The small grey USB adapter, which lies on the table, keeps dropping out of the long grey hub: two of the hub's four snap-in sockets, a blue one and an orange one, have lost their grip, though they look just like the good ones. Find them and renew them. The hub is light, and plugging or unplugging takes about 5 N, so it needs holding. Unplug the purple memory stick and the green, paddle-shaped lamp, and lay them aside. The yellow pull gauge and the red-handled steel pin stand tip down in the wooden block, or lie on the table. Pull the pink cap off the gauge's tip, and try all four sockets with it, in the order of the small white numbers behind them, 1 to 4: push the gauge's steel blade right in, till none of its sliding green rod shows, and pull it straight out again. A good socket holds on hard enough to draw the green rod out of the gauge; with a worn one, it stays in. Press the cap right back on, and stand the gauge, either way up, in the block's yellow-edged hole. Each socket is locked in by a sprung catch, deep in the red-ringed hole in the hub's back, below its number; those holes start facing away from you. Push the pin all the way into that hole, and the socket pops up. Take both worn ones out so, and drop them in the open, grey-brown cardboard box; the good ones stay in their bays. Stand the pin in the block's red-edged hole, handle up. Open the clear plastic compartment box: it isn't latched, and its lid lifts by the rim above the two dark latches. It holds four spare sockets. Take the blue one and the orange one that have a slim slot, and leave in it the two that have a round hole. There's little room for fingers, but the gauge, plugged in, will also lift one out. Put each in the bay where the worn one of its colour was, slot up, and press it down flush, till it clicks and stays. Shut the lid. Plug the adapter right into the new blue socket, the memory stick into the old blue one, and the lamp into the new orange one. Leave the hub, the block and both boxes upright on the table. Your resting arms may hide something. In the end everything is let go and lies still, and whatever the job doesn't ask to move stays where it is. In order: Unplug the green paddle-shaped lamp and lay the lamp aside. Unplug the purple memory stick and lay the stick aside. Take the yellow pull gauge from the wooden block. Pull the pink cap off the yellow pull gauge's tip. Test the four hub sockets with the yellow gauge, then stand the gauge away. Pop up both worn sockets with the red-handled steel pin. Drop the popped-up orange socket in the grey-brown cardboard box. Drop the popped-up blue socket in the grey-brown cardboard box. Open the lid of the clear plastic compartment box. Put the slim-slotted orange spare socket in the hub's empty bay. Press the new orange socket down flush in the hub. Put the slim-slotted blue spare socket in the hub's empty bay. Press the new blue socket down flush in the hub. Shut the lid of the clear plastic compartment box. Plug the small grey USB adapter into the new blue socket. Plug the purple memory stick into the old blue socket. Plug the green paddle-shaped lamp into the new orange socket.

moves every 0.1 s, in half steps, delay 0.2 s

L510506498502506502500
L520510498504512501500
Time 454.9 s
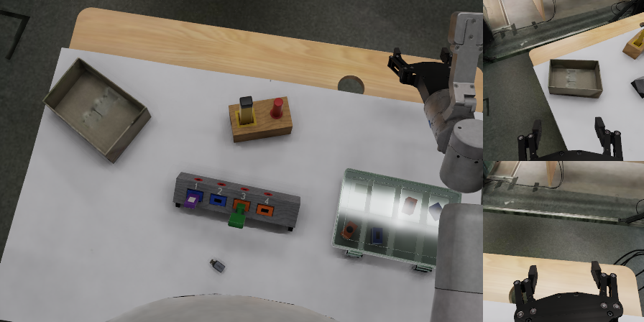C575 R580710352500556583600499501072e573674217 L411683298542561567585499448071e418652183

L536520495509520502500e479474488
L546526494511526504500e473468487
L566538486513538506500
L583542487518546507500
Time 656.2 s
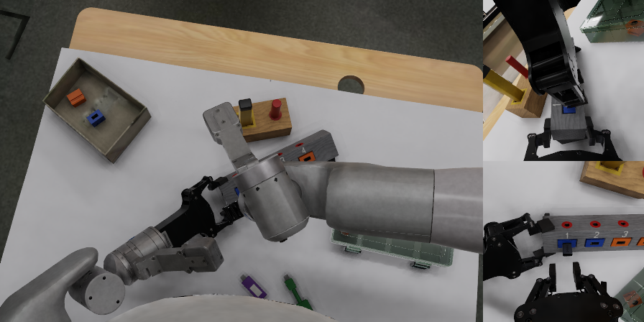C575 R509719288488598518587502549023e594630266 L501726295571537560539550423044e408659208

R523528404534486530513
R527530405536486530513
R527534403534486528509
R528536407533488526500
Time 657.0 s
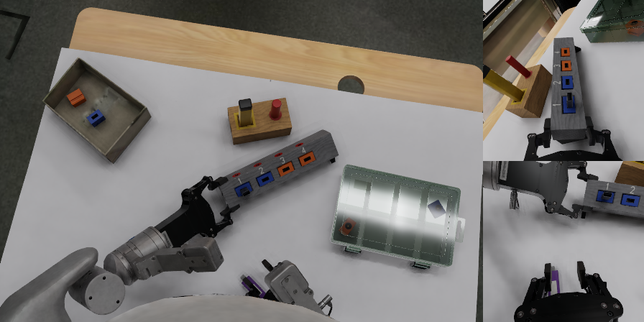C575 R513726260444559558573502569034e616640236 L501726295571537560539550423044e408659208

R508522466511496506500
R504514479507498505500e501516463
R500508490e504508469
R509508494
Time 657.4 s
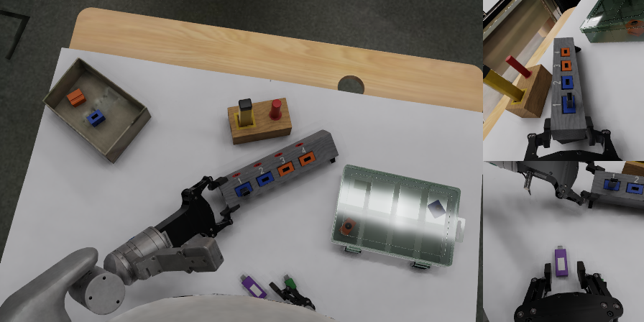C575 R515730252437548562570500571034e616645229 L501726295571537560539550423044e408659208

R504502499
R502500502
R502500502
hold
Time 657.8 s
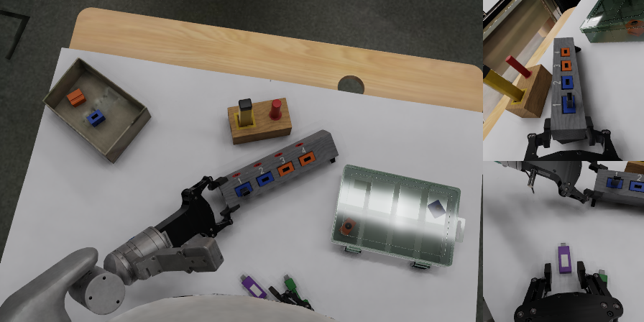C575 R516731251437547562570500571034e616646225 L501726295571537560539550423044e408659208

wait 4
R493506507500500500494
R486512515500500500494
R483514517500500500495
R483512515
R484510513
R486508513e491512496
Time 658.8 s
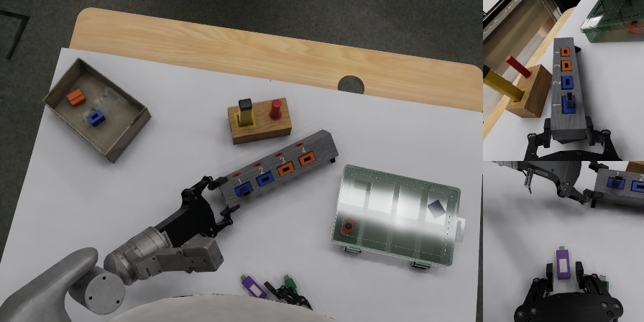C575 R514733254437547562570500571030e614647226 L501726295571537560539550423044e408659208

R491506508e495510493
R496506503
R498504500
hold
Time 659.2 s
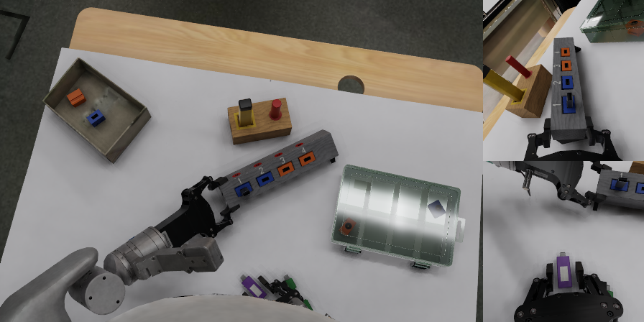C575 R512734256437547562570500571030e613649226 L501726295571537560539550423044e408659208

R498502500500502500471
R498502500500502500471
R500500500500500500483
R500500502500500500485
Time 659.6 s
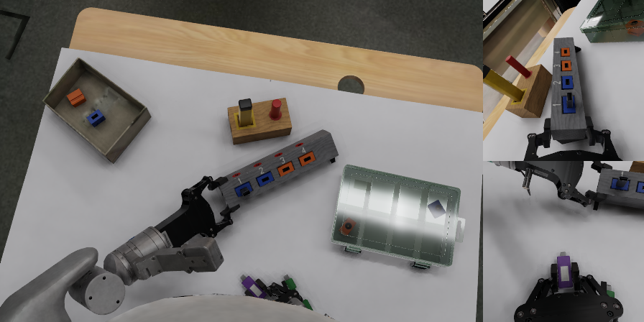C575 R511734256438547562570500571018e613649226 L501726295571537560539550423044e408659208

R500500502500500500485
R502500502500500500485
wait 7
R500488500
R500476500
R499472506500502498490
R500474510497502496490
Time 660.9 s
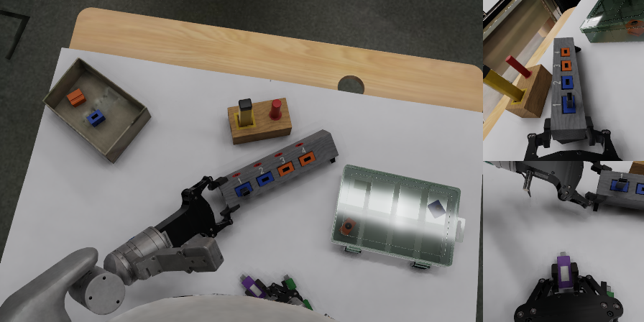C575 R511733256437547562570500571017e613649226 L501726295571537560539550423044e408659208

R502478520491504494490
R504482530486504490490
R503478548479508486490
R503474562474510480490
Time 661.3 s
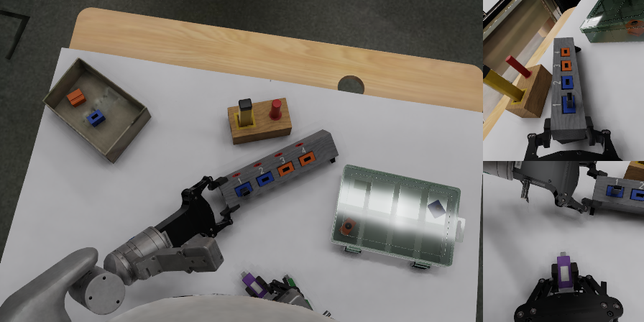C575 R512729257441553560572501570017e615645228 L501726295571537560539550423044e408659208

R502462579469512477490
R504458589464514472490e488486547
R502456587469512473490e477496551
R500462575472510479490
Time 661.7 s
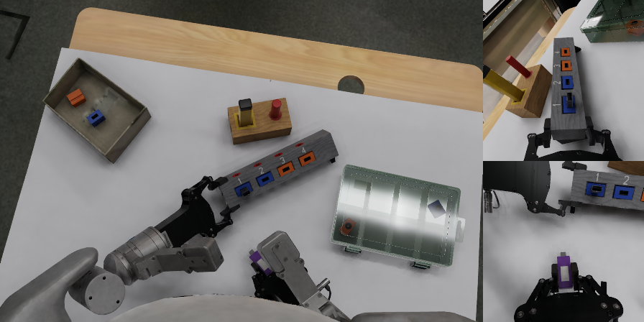C575 R515727268457576548578504562017e616641234 L501726295571537560539550423044e408659208

R499476549484506489490
R496484533497502496490
R500492524490504492490
R503488538483506485490
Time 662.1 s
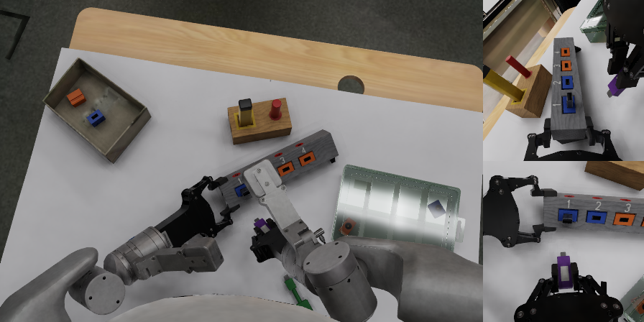C575 R516721279470588536582505556017e612640243 L501726295571537560539550423044e408659208

R498478557480508481490
R501478563476510480490
R498480553483506485490
R497486541490504490490
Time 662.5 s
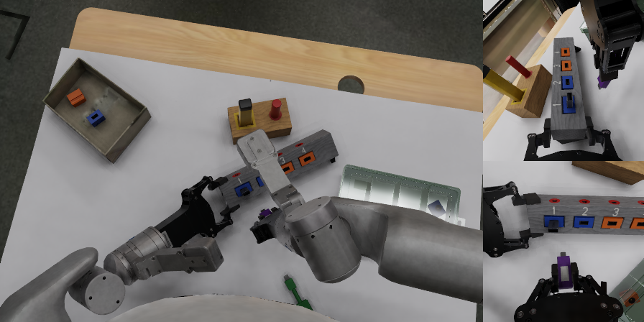C575 R518720285483596522586504551017e606639250 L501726295571537560539550423044e408659208

R499492527490504492490
R499492529488504490490
R499492529490504492490e470462544
R497492529493504493490e472456544
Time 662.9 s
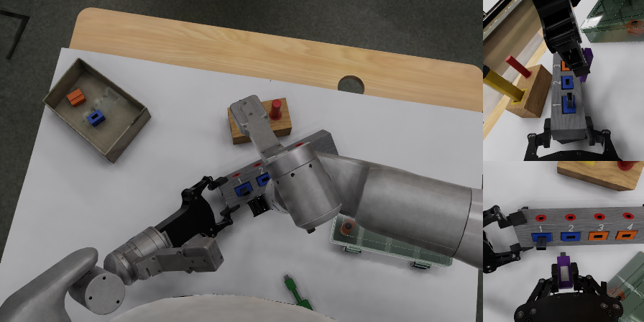C575 R518718291491599512588502547017e599637259 L501726295571537560539550423044e408659208

R503492526494502491490
R502494520493502493490
R500496510
R499498506e494486511
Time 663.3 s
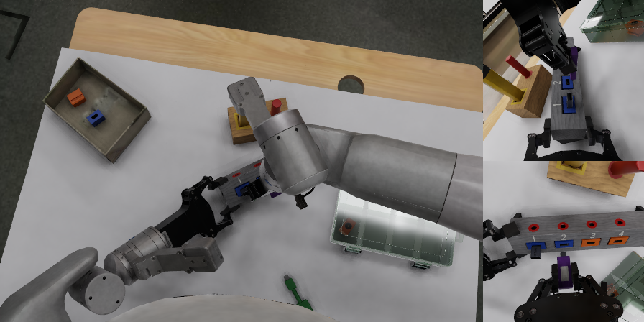C575 R518717295496600505590501544017e594631265 L501726295571537560539550423044e408659208

Re496488509
R499498504
hold
hold
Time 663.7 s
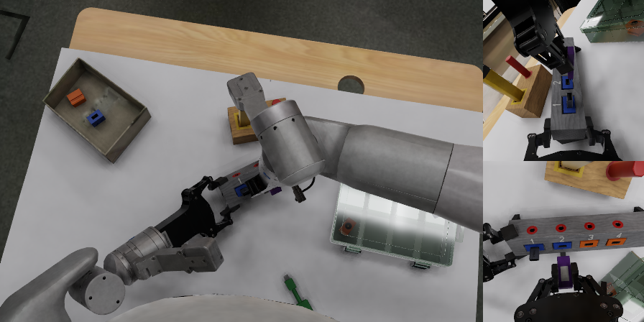C575 R519717296497600504590501544017e593629267 L501726295571537560539550423044e408659208

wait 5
R498502502
R497506505502498500490
R497508505
R498508502e492486510
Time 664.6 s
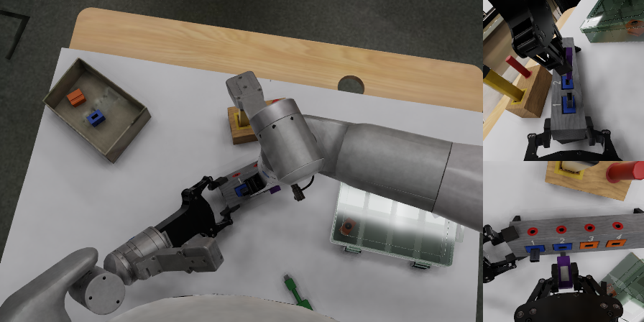C575 R518717297497600504590501544017e592629267 L501726295571537560539550423044e408659208

R498506502e492482512
R501500508
R499502504
R498504502
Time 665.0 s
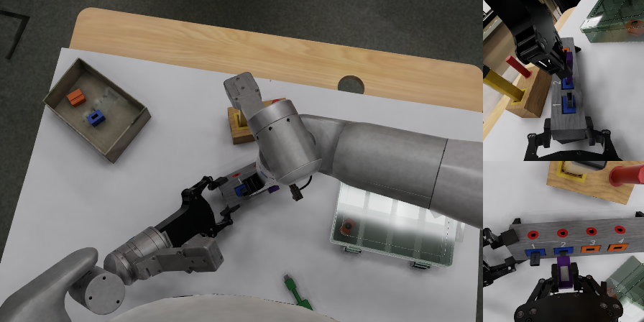C575 R518718297497600504589500545017e591628269 L501726295571537560539550423044e408659208

R498504502
R500504502
R500506502
R500506502e495494505
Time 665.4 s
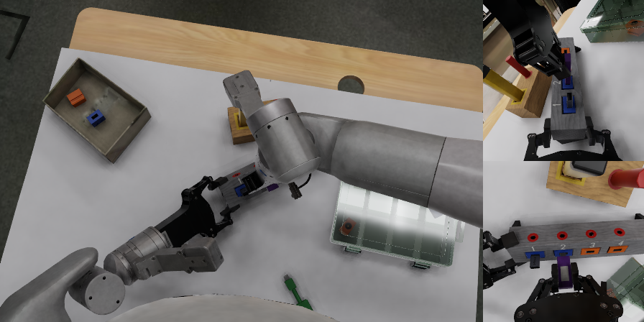C575 R517719298497600504589500545017e591627269 L501726295571537560539550423044e408659208

Re495492505
hold
hold
hold
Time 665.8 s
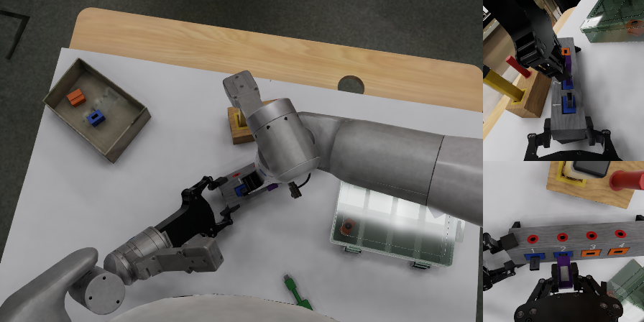C575 R517719298497600504589500545017e590627269 L501726295571537560539550423044e408659208

hold
R500502500
R498504502
R498506502
R499508504
R499508504
R498508502
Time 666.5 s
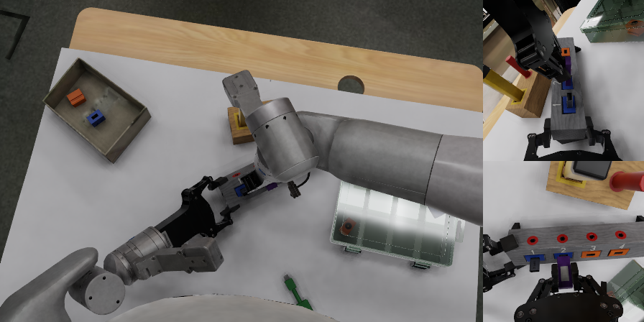C575 R517720299497600504589500545017e590627270 L501726295571537560539550423044e408659208

R498506502
R498506502
R500506502
R500506502
R500506502
R500506502
R500506502
R500506502
R500506502
R500506502
R500506502
R500506502
R500506502
R500506502500500500514
R500506502500500500513
R500506500500500500510
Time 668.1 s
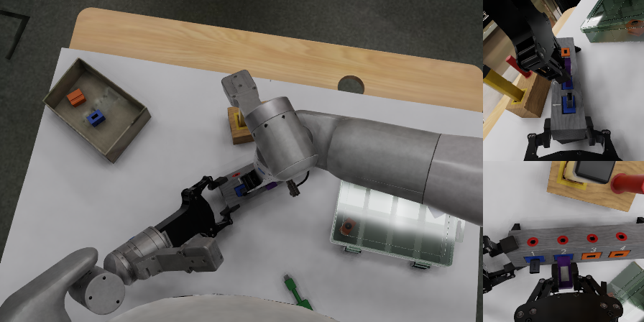C575 R517720299497600504589501545017e589627270 L501726295571537560539550423044e408659208

hold
hold
hold
hold
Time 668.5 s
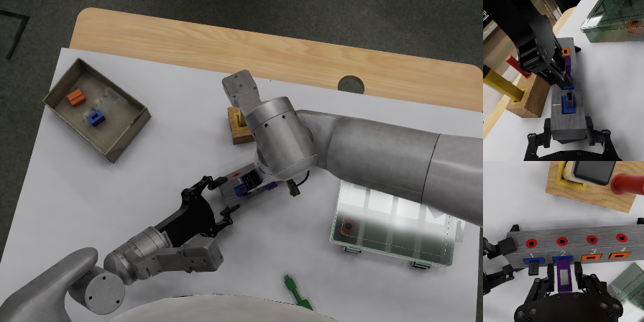C575 R517721299497600504589500545027e589627270 L501726295571537560539550423044e408659208

R501490496
R503482493
R507472493
R509468492
R512470488504500501500
R516474485507500503500
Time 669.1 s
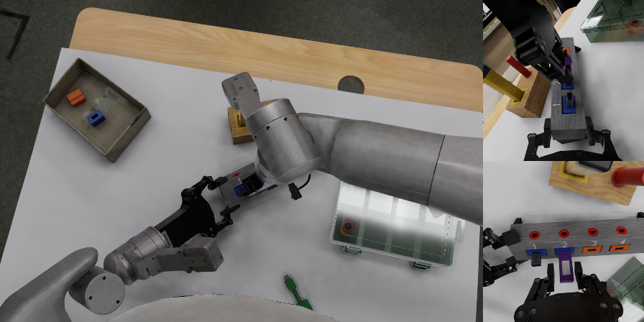C575 R517718297497600504589501546027e591626269 L501726295571537560539550423044e408659208

R523478471512498510500
R528480462517496515500
R532484441518496521500
R534488433521494525500e597496409
